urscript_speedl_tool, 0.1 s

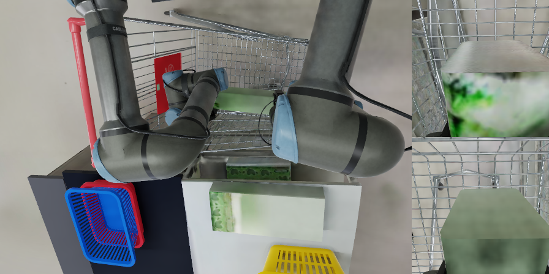R 0 1188 -364, -17 99 -1, -1 -1 -100, 78. L -235 1207 -363, 28 96 -1, 1 1 100, 78. Camera 872, -21 89 -40, 97 23 0

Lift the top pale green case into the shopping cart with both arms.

speedl(in_tool([0.013, 0.000, 0.045, 0.00, 0.00, 0.00]), a=5) # right
rq_move(144) # right
speedl(in_tool([0.008, 0.000, 0.045, 0.00, 0.00, 0.00]), a=5) # left
rq_move(145) # left
